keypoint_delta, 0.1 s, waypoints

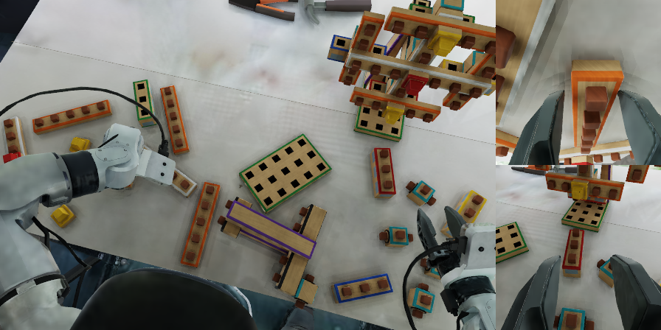R 288 544 142, -7 32 95, 100 1 7, 39. L -251 668 252, -34 94 4, -13 -1 -99, 40. Camera 687, 0 92 38, 100 0 0

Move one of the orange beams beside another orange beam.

R500500500504500500495499500 L500500500506501540495500460
